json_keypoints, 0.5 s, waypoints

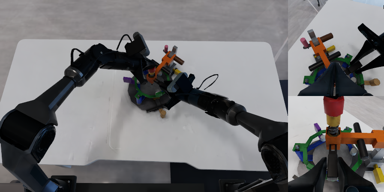R 360 -58 124, 55 66 -52, 78 -62 4, 15. L 398 -6 203, 29 -72 -64, -93 -38 0, 0. Camera 2 1 852, 40 2 -92, 2 -100 -1
{"right": {"points": [294.1, -137.1, 185.5, 345.7, -46.9, 122.9, 373.3, -68.7, 124.2]}, "left": {"points": [363.5, 80.3, 279.3, 388.9, -9.3, 203.0, 407.4, -1.8, 203.0]}}

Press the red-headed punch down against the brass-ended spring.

{"right": {"points": [294.1, -137.0, 185.5, 351.6, -51.6, 123.1, 367.3, -64.0, 123.8]}, "left": {"points": [365.1, 80.7, 268.5, 390.3, -8.8, 192.0, 408.8, -1.2, 191.9]}}
